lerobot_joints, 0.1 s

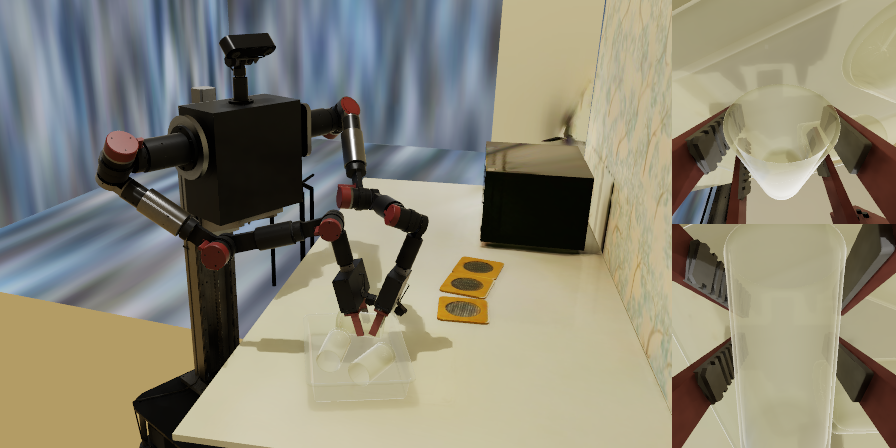R joints 142 -118 -117 -47 3 89 10, 463 45 61, 23 13 -96, 48 -88 -1, 62. L joints -130 -117 108 -50 -14 97 -60, 495 63 62, -19 -31 -93, 48 -86 19, 62. Torso joints 530. Base. Head 0 48. Camera 1477 -1072 890, -66 67 -34, 71 71 0
{"right_j1.pos": 142.2, "right_j2.pos": -117.9, "right_j3.pos": -116.7, "right_j4.pos": -47.0, "right_j5.pos": 3.5, "right_j6.pos": 88.7, "right_j7.pos": 10.2, "right_grip.pos": 88, "left_j1.pos": -130.2, "left_j2.pos": -117.1, "left_j3.pos": 107.7, "left_j4.pos": -49.8, "left_j5.pos": -13.8, "left_j6.pos": 96.7, "left_j7.pos": -60.0, "left_grip.pos": 89, "t1.pos": 530.3, "forward.pos": 0.0, "left.pos": 0.0, "turn_left.pos": 0.0, "pan.pos": 0.0, "tilt.pos": 47.9}

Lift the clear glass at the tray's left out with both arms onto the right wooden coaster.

{"right_j1.pos": 143.6, "right_j2.pos": -118.2, "right_j3.pos": -116.1, "right_j4.pos": -52.3, "right_j5.pos": 3.3, "right_j6.pos": 93.6, "right_j7.pos": 10.0, "right_grip.pos": 78, "left_j1.pos": -130.7, "left_j2.pos": -118.0, "left_j3.pos": 107.7, "left_j4.pos": -56.6, "left_j5.pos": -12.9, "left_j6.pos": 103.0, "left_j7.pos": -62.1, "left_grip.pos": 80, "t1.pos": 530.3, "forward.pos": -0.1, "left.pos": 0.0, "turn_left.pos": 0.0, "pan.pos": 0.0, "tilt.pos": 47.9}
